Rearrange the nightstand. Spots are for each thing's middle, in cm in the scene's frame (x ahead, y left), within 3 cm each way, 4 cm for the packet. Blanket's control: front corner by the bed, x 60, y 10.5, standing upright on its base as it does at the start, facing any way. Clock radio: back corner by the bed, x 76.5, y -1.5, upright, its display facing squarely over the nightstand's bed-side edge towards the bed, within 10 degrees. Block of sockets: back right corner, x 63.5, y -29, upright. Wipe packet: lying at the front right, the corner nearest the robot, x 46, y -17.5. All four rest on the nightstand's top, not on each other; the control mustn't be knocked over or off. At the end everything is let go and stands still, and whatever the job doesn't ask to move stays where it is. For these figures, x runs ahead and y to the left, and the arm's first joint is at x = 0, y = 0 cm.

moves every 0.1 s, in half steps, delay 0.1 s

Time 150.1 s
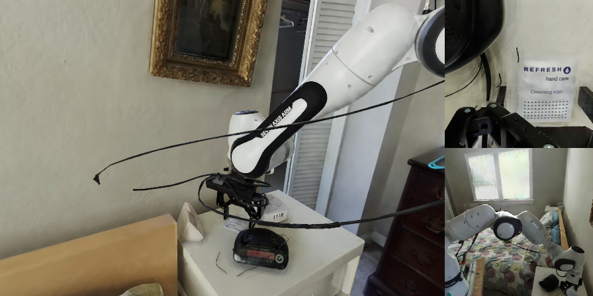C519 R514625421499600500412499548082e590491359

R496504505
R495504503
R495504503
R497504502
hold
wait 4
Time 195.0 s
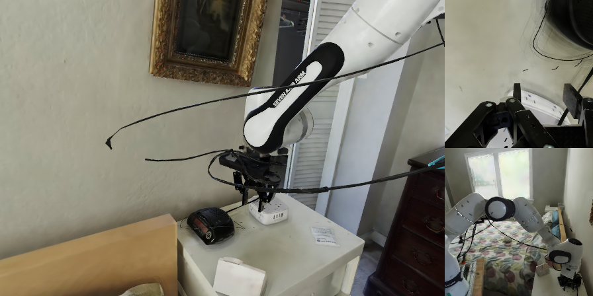C519 R525608420500600502420499560052e592473352

R514492488
R513492486
R513492486
R513492486
R513492486
R513492486
R511492488
R508492490
R503494491
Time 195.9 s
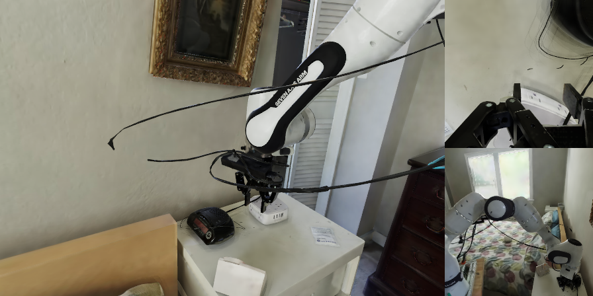C519 R526608420500600501420500561052e593472352

R501496494
hold
hold
hold
hold
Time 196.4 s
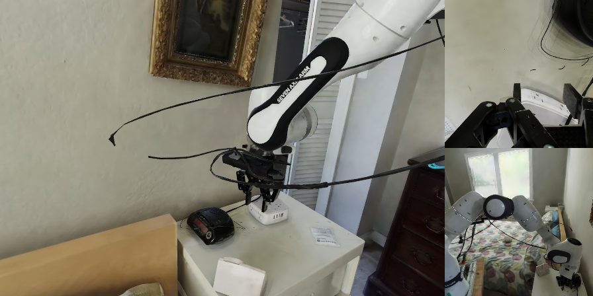C519 R527607418499600499421500561052e594471352

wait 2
R501526502
R499550503
R499572503
R496588508
R491584516
R487576524
R491554536505500504500
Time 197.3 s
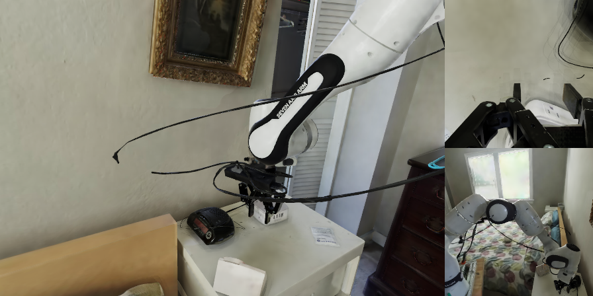C519 R529617416502600497420503560052e592475354

R496536547505500504500
R504522555505500504500
R510516561505500504500
R519514567505500504500
R525516571
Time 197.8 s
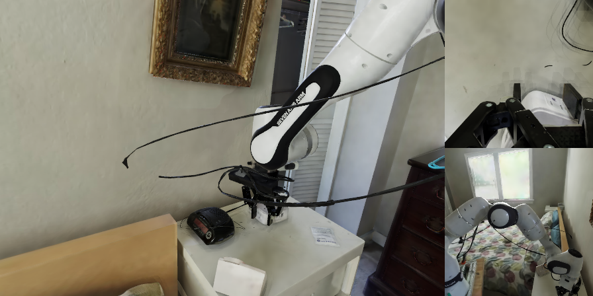C519 R533620422501600498421502561052e593479357

R530516574
R530518574
R519518560
R514518551
R509518545
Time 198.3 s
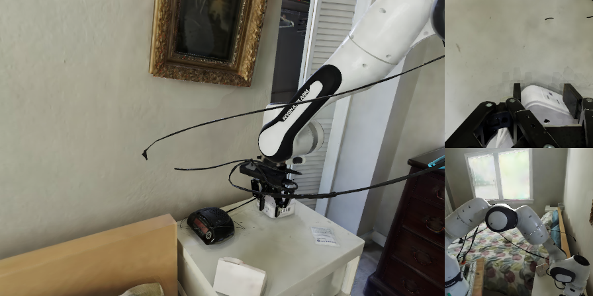C519 R540620433501600498421501561052e596479362

R507518541
R506518540
R504518534
R502518530
R502516530
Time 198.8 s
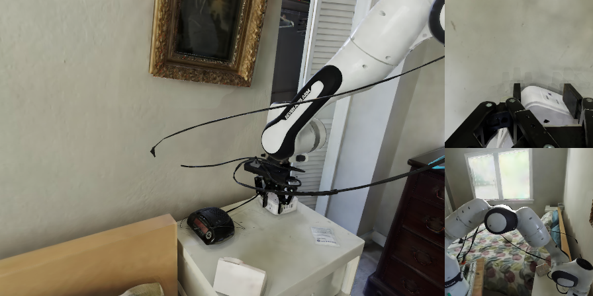C519 R543620437500600499421501561052e598480365

R502516530
R504516531
R504518531
R501518526
R498518521
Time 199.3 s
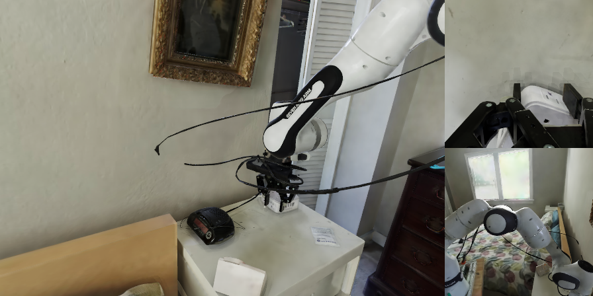C519 R545620440500600499421500561052e598480366

R494518516
R491516516
R493516515
R496512512
R498506511
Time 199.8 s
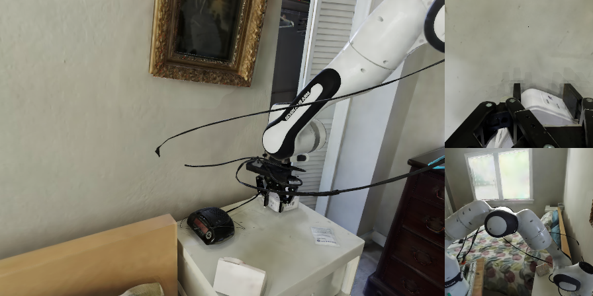C519 R545622441500600499421500561052e598482367

R500502510
R500500510
R498500508
R498500508
R498500508
R498500508
R500500507
R500502507
R501502504
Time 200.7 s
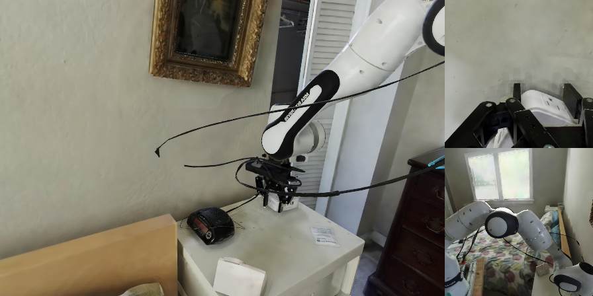C519 R544622442500600499421500561052e598483367

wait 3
R489488488
R479474473
R476436465
R478400462
R498366448499502498537
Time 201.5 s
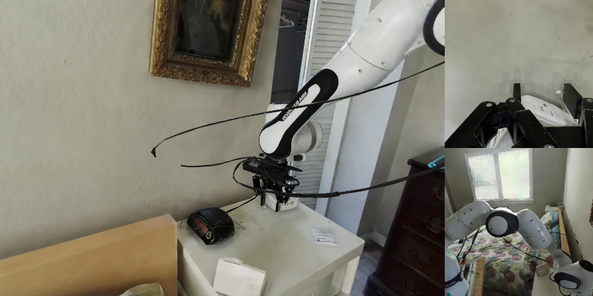C519 R541620441499600500419499559052e597481365

R521346432497504499537
R533378436496506498534
R555386418496506498524
R571392402498506497515
R582388387499506496505
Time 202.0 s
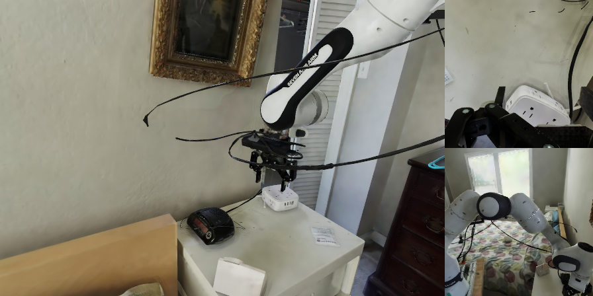C519 R540599435498600500419499559086e600466357

R568412405501506497500
R569404399
R573400398
R580388391
R565412411
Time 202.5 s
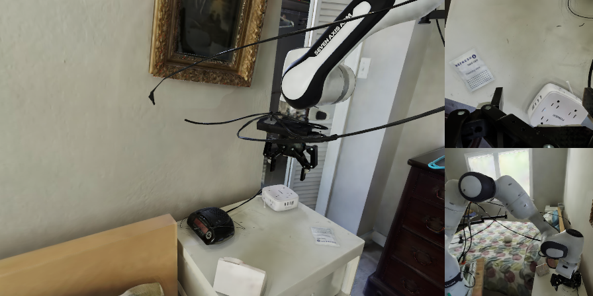C519 R549583422500600499420501559089e608449348

R549440430
R537470452
R530490470
R524498479
R517498483
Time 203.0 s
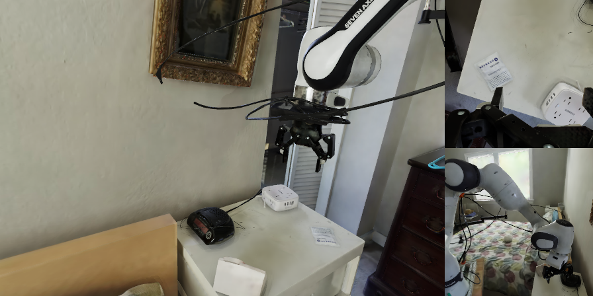C519 R554574414499600498420500560089e617439341

R513496484
R511494485
R508494487
R509494489
R508494490
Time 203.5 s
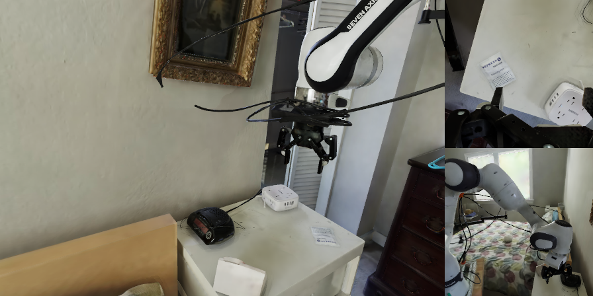C519 R555575413500600499420501560089e617439341

R508494490
R508494490
R508494490
R508494490
R508494490
R505494494
R503496498
hold
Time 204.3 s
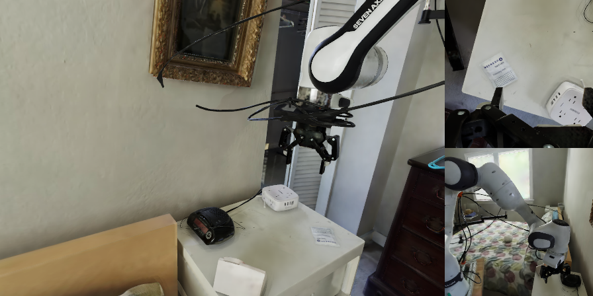C519 R556574412500600500421500561089e619438340

hold
hold
hold
hold
hold
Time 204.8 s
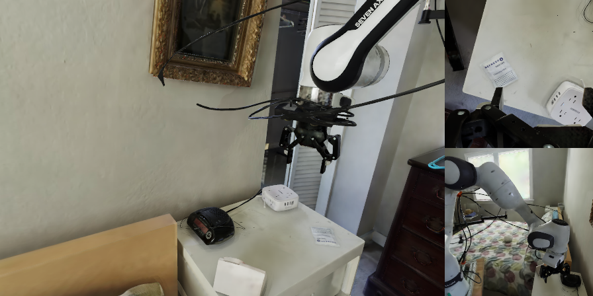C519 R556573412499600500421500561089e619437340

hold
hold
hold
hold
hold
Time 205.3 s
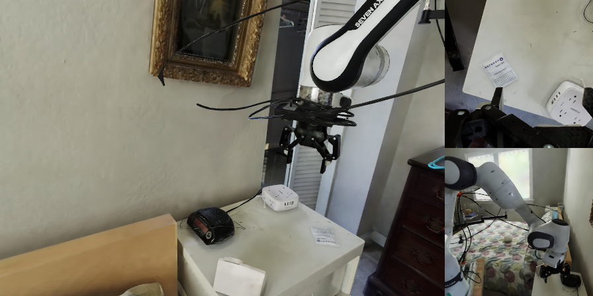C519 R556573412499600500421500561089e619437340

hold
hold
hold
hold
hold
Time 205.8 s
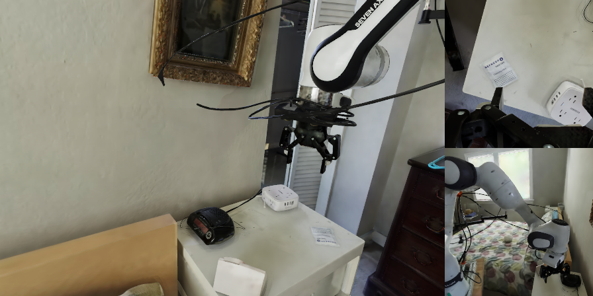C519 R556573412499600500421500561089e619437340

done
